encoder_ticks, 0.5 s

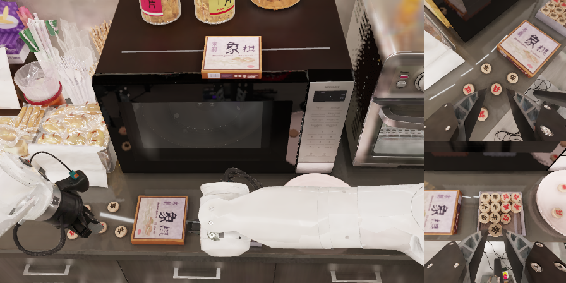R joints 9 -73 -17 -101 158 2 -72, 448 28 52, 42 1 -91, 1 -100 0, 24. L joints -25 -19 41 -92 -65 40 -35, 473 320 41, 30 -29 -91, -70 -71 -1, 38. Camera 2 0 847, 65 7 -75, 5 -100 -5
2150,1220,1854,899,3851,2074,1234,24,1766,1828,2512,1004,1306,2509,1650,38

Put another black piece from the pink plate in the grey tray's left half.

2135,1211,1842,907,3836,2065,1242,21,1790,1822,2515,1013,1298,2483,1662,38
